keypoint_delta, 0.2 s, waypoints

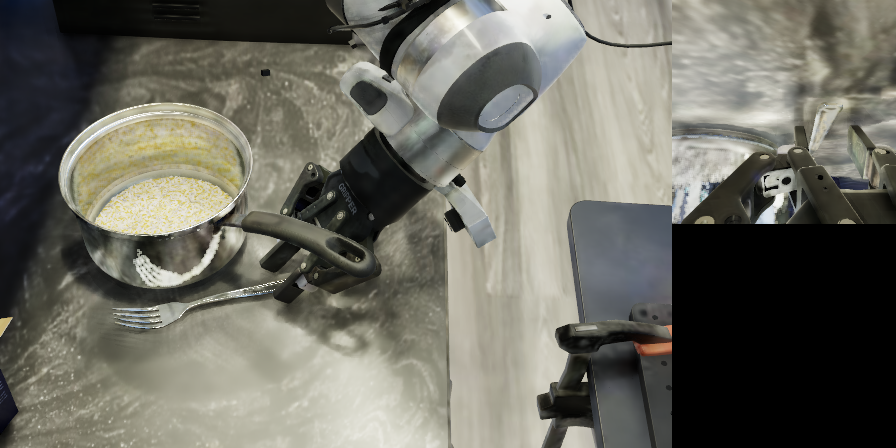R -51 713 604, -68 69 -25, 35 1 -94, 36. Camera 733, 0 73 68, 100 0 0

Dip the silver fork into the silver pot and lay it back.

R497505498501503505504502496
